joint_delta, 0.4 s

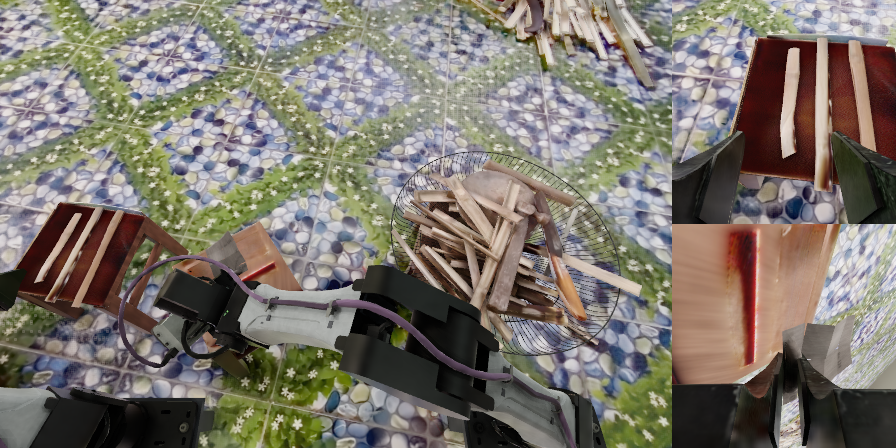R joints 72 141 98 -11 16 -67, 247 206 336, 44 45 -78, 57 53 63, 11. L joints 73 127 54 25 70 46, 257 644 348, 97 -5 -25, -5 -100 0, 70. Camera 23 4 986, 47 -1 -88, 0 -100 2

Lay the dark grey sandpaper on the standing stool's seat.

R513534415608510511489 L500500500500500500499
